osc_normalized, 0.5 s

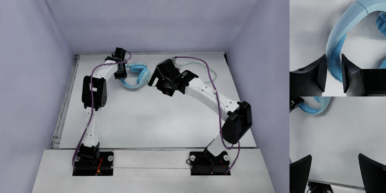R 325 -30 209, 58 25 -78, -23 -86 -45, 87. L 522 192 36, 45 3 -89, 17 -98 5, 25. Camera -173 35 952, 51 0 -86, 0 -100 0

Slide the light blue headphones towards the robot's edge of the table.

[0.024, 0.089, -0.286, -0.112, 0.405, -0.124, -0.80, -0.611, 0.016, 0.023, -0.014, -0.003, -0.001, 1.00]
